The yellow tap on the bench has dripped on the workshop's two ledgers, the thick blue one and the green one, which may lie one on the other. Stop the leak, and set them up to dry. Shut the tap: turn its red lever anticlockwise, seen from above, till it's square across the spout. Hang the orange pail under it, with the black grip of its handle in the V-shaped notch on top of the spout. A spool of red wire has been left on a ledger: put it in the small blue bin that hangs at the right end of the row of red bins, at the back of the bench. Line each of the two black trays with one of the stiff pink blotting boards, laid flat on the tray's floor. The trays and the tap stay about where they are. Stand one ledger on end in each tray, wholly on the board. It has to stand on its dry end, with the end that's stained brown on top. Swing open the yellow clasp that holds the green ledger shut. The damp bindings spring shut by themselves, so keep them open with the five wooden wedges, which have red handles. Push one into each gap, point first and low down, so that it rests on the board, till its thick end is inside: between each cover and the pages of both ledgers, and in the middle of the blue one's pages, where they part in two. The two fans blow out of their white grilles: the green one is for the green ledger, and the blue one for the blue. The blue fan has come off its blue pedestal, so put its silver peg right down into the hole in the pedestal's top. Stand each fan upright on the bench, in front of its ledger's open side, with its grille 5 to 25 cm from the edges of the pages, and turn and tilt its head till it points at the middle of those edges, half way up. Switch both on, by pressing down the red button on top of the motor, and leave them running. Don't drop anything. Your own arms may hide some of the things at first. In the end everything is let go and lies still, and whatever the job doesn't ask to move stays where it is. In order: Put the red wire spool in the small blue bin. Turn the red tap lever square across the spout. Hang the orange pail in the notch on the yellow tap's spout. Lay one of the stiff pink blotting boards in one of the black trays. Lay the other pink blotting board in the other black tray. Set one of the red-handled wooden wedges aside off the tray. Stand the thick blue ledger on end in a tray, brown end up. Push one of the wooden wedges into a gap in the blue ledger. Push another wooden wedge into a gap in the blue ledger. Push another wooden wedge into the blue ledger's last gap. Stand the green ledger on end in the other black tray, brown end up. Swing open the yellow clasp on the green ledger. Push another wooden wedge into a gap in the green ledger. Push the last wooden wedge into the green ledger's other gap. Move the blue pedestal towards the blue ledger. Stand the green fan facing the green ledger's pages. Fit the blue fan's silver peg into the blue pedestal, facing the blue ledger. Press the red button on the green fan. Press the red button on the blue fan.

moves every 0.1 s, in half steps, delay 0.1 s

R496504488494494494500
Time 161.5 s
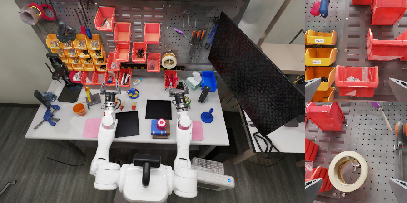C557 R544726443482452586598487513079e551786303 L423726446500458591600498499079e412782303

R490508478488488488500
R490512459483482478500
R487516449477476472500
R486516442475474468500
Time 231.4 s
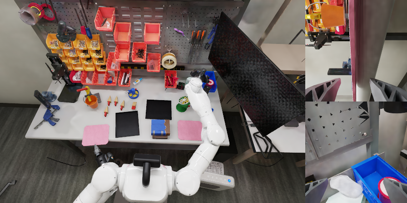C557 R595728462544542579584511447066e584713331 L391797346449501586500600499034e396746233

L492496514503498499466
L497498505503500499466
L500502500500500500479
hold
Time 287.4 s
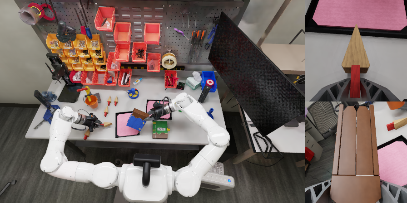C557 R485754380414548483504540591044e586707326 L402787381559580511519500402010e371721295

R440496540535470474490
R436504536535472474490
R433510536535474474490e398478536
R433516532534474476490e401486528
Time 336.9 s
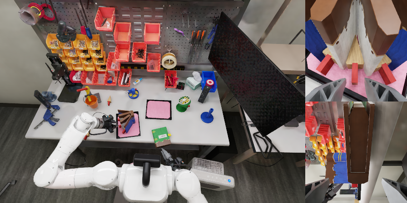C557 R514792334445500584500600499062e575741215 L433778379551580531552500415021e370719281

hold
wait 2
R488498519
R478498536
R471496550
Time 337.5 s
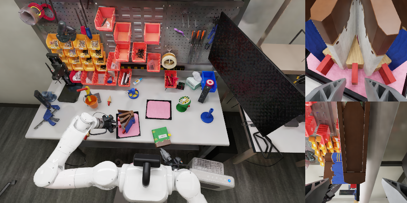C557 R513793335445501584500600499062e574743215 L433778379551580531552500415021e370719281

R468496556
R473494547
R479492534
R489496517500498500460
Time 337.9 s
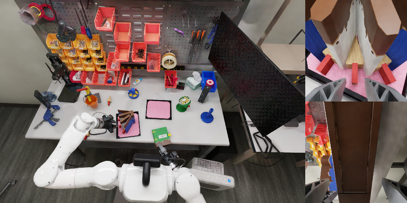C557 R507793345445500584500600500062e572754219 L433778379551580531552500415021e370719281

R497496505500498500460
R500500500500500500460
R500500500500500500469
R500500500500500500469
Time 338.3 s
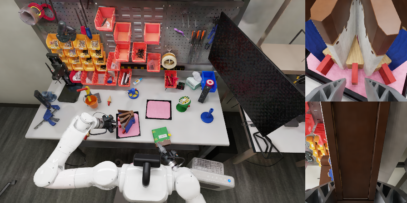C557 R506793346445500583500600500032e572755220 L433778379551580531552500415021e370719281

R500498500500500500469
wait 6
R502474501
R502450501
R514444497510496492490
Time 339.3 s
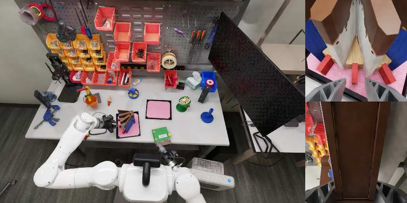C557 R506790346445501584501600499032e573754219 L433778379551580531552500415021e370719281

R528456493516492482490
R544472490522488469490
R552478488527486460490
R557484488529484457490
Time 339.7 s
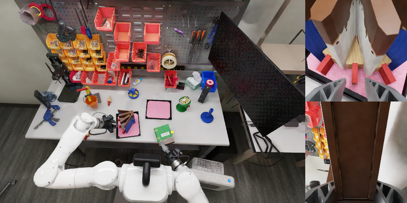C557 R511783345441500581512599509032e577747219 L433778379551580531552500415021e370719281

R558484489528484459490
R558486494528484459490
R554486496527484456490
R551486501527484456490e527470514
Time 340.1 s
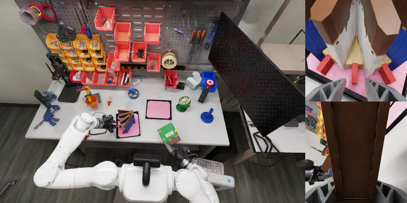C557 R523779342431504573541585534032e583739220 L433778379551580531552500415021e370719281

R549484504525482456490e528474515
R546484510525482456490
R544482516525482456490
R540480520523482455490
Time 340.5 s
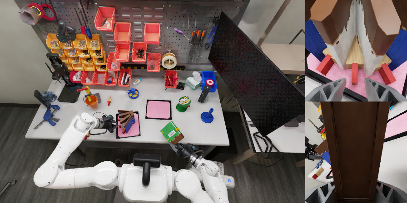C557 R531777343426513566557565551032e588735223 L433778379551580531552500415021e370719281

R537478523523480455490
R534476528523480455490
R533478534523480455490
R530476535523480455490e538482542
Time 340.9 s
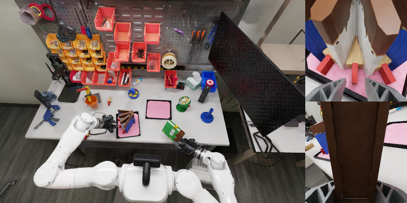C557 R538774347423528558564537567032e593734228 L433778379551580531552500415021e370719281

R530476535521480454490e536480544
R527478536520480456490
R525476536520478456490
R522474540520478456490
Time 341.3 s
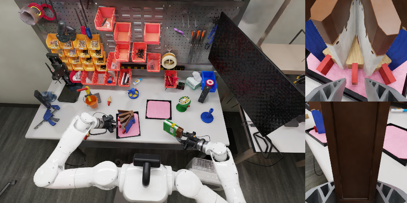C557 R544771354428547551558502581032e601731238 L433778379551580531552500415021e370719281

R520472543520478456490
R517472545519476458490
R513470548519474458490
R512470550519474458490
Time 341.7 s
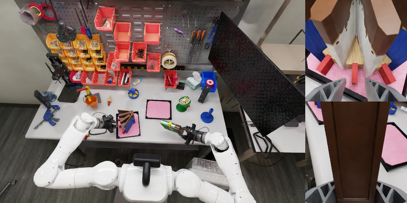C557 R547767360435560546542479588032e607728249 L433778379551580531552500415021e370719281

R509470550518474459490
R505468553518472459490
R501468555518472459490
R498468560515472460490
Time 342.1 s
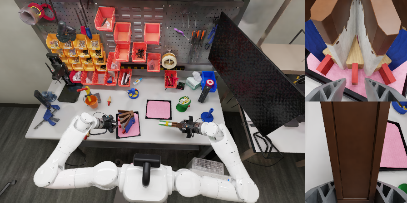C557 R549762371448575541510458590032e611723268 L433778379551580531552500415021e370719281

R495470561515470460490
R490474566514470462490
R487478570513470461490
R482480576510468461490
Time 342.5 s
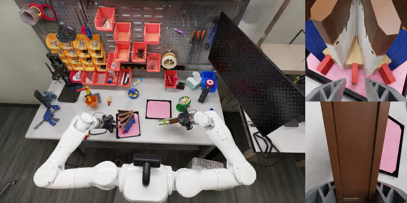C557 R547759382463584538477451584032e610716287 L433778379551580531552500415021e370719281

R477482580508468460490
R474490585505468461490e446464610
R470492587504466463490e435464605
R464498593502466463490
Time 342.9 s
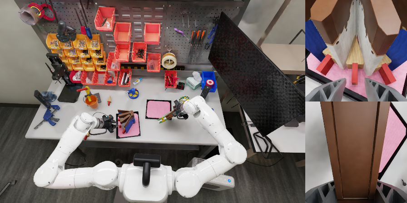C557 R542757398479591535444459572032e600708309 L433778379551580531552500415021e370719281

R463500595502468463490
R461502598500468462490
R460504600500468462490e375456580
R460506595499470464490e369460567
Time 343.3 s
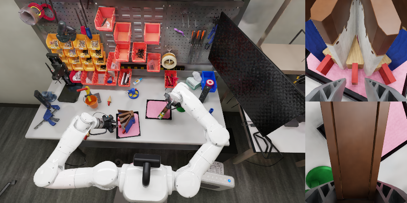C557 R533758416495595532418478553032e581701328 L433778379551580531552500415021e370719281

R469500592500474465490
R479498572501480475490
R486502550500488481490
R499500528501496491490e453492508
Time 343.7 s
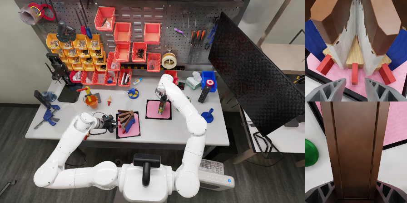C557 R526759432509594531407497536032e558698339 L433778379551580531552500415021e370719281

R501498510e482488498
R513490506
R509492505
R507494504
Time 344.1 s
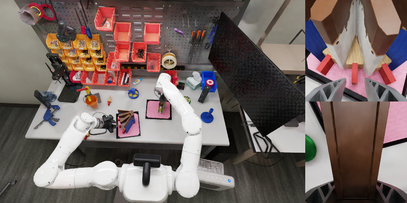C557 R525759434511594531406499535032e553697340 L433778379551580531552500415021e370719281

R505494503
R503494502
R503496502
hold
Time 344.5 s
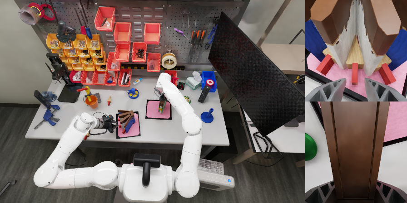C557 R525759434511594532406500535032e553697340 L433778379551580531552500415021e370719281

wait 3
R502516501
R503532502
R503544499
R501546498497500498490e493504503
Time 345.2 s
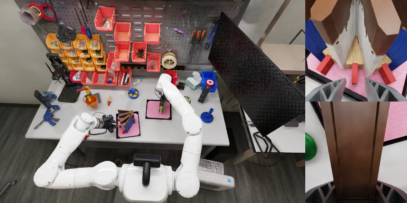C557 R526762435512594533406499535032e554698340 L433778379551580531552500415021e370719281

R498534499e490498501
R498520499
R497506501
R496502500
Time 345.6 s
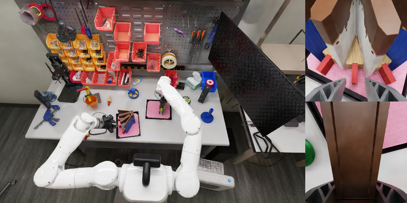C557 R527768435513594531407501536032e553698340 L433778379551580531552500415021e370719280

R498502499
R497502498
R497502498
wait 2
L488478509504494493493
L476458520509488485493
L453428539516478477500
L441410546518472471500
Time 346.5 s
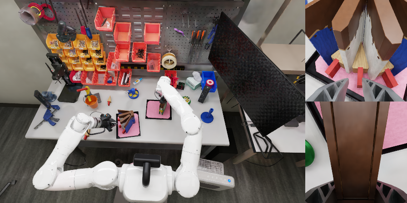C557 R527768435513594531407501535032e553698340 L431772381556574538557499418015e370719277

L449398563522468469500
L465396575524468468500
L511412585524472477500
L544430593519474484500
